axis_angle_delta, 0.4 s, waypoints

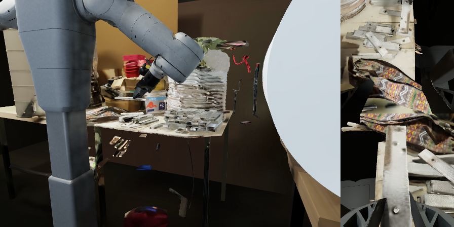R 298 -100 150, 8 70 -71, 99 -11 0, 29. L 337 221 327, 0 -58 -81, -100 1 -1, 59. Camera -545 -608 248, 92 36 -18, 36 -93 0

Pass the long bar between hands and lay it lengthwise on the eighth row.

right position: 0.1 0.2 0.1; rotation: 0.60 -0.53 0.60 0.9; gripper: 0.0
left position: 0.0 0.0 0.0; rotation: -0.41 -0.91 -0.07 0.1; gripper: 6.0
